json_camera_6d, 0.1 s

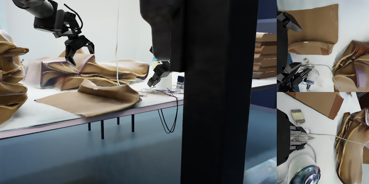R 73 -46 1429, -52 65 55, 62 -16 77, 26. L -247 -138 1228, 30 83 47, 63 -55 55, 106. Camera 284, 0 -98 -19
{"right": {"position": [0.073, -0.046, 1.429], "rotation": [-0.587, -0.741, 0.325, 0.622, -0.155, 0.768], "gripper": 0.026}, "left": {"position": [-0.247, -0.138, 1.228], "rotation": [-0.712, -0.134, 0.690, 0.634, -0.547, 0.547], "gripper": 0.106}}

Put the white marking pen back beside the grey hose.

{"right": {"position": [0.100, -0.083, 1.408], "rotation": [-0.625, -0.708, 0.328, 0.595, -0.160, 0.788], "gripper": 0.050}, "left": {"position": [-0.247, -0.138, 1.228], "rotation": [-0.711, -0.133, 0.690, 0.634, -0.547, 0.547], "gripper": 0.107}}
